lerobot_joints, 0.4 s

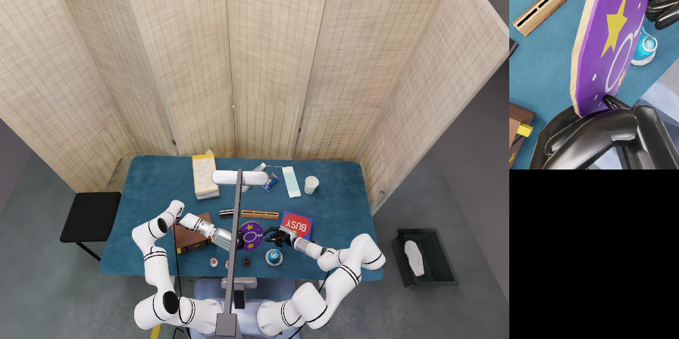R joints 43 -62 5 -104 -84 30 87, 338 -107 177, 4 96 28, 78 14 -61, 39, tips -24 99 118, -42 129 139, -43 79 93, -54 79 74, -68 84 61. L joints -75 -84 8 -49 142 93 25, 319 8 210, 23 -36 -90, -73 -68 9, 10, tips 25 101 108, 53 115 133, 49 78 87, 63 78 74, 72 83 55. Camera -123 -33 1402, 56 -2 -83, 0 -100 2
{"right_j1.pos": 42.8, "right_j2.pos": -62.3, "right_j3.pos": 4.8, "right_j4.pos": -103.8, "right_j5.pos": -84.4, "right_j6.pos": 30.2, "right_j7.pos": 87.3, "right_grip.pos": 38, "right_thumb_x.pos": -24.2, "right_thumb_y.pos": 99.2, "right_thumb_z.pos": 117.5, "right_index_x.pos": -41.6, "right_index_y.pos": 129.2, "right_index_z.pos": 138.8, "right_middle_x.pos": -42.8, "right_middle_y.pos": 79.4, "right_middle_z.pos": 92.5, "right_ring_x.pos": -54.3, "right_ring_y.pos": 79.1, "right_ring_z.pos": 74.3, "right_little_x.pos": -68.3, "right_little_y.pos": 84.1, "right_little_z.pos": 61.3, "left_j1.pos": -74.9, "left_j2.pos": -84.5, "left_j3.pos": 7.7, "left_j4.pos": -49.4, "left_j5.pos": 141.7, "left_j6.pos": 92.9, "left_j7.pos": 24.6, "left_grip.pos": 10, "left_thumb_x.pos": 25.1, "left_thumb_y.pos": 101.2, "left_thumb_z.pos": 107.6, "left_index_x.pos": 52.8, "left_index_y.pos": 115.0, "left_index_z.pos": 133.2, "left_middle_x.pos": 49.4, "left_middle_y.pos": 78.0, "left_middle_z.pos": 86.6, "left_ring_x.pos": 63.1, "left_ring_y.pos": 78.0, "left_ring_z.pos": 73.6, "left_little_x.pos": 72.1, "left_little_y.pos": 83.5, "left_little_z.pos": 54.6}

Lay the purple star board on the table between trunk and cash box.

{"right_j1.pos": 44.4, "right_j2.pos": -62.1, "right_j3.pos": 5.7, "right_j4.pos": -108.2, "right_j5.pos": -75.1, "right_j6.pos": 29.7, "right_j7.pos": 79.0, "right_grip.pos": 34, "right_thumb_x.pos": -24.2, "right_thumb_y.pos": 99.2, "right_thumb_z.pos": 117.6, "right_index_x.pos": -41.6, "right_index_y.pos": 129.3, "right_index_z.pos": 138.9, "right_middle_x.pos": -42.8, "right_middle_y.pos": 79.4, "right_middle_z.pos": 92.5, "right_ring_x.pos": -54.3, "right_ring_y.pos": 79.1, "right_ring_z.pos": 74.3, "right_little_x.pos": -68.3, "right_little_y.pos": 84.1, "right_little_z.pos": 61.3, "left_j1.pos": -74.9, "left_j2.pos": -84.5, "left_j3.pos": 7.7, "left_j4.pos": -49.4, "left_j5.pos": 141.7, "left_j6.pos": 92.9, "left_j7.pos": 24.5, "left_grip.pos": 0, "left_thumb_x.pos": 25.2, "left_thumb_y.pos": 101.1, "left_thumb_z.pos": 107.8, "left_index_x.pos": 52.9, "left_index_y.pos": 115.1, "left_index_z.pos": 133.2, "left_middle_x.pos": 49.4, "left_middle_y.pos": 78.0, "left_middle_z.pos": 86.6, "left_ring_x.pos": 63.1, "left_ring_y.pos": 78.0, "left_ring_z.pos": 73.6, "left_little_x.pos": 72.1, "left_little_y.pos": 83.5, "left_little_z.pos": 54.6}
